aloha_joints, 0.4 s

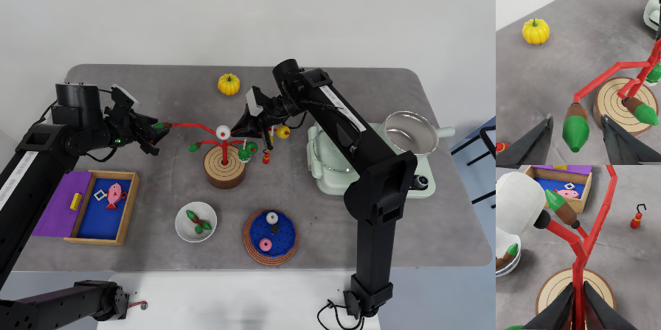R joints 21 123 118 -65 -55 -68, 391 9 203, -15 81 -57, 98 18 -1, 8. L joints -4 79 71 -37 31 26, 375 192 246, 58 -53 -62, -67 -74 0, 36. Camera 0 6 770, 46 -4 -89, -1 -100 4
[-0.076, 1.376, 1.247, -0.640, 0.535, 0.454, 0.39, 0.375, 2.151, 2.067, -1.140, -0.968, -1.189, 0.09]

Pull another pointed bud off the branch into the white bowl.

[-0.073, 1.383, 1.244, -0.632, 0.550, 0.456, 0.31, 0.379, 2.166, 2.056, -1.141, -0.939, -1.195, 0.00]
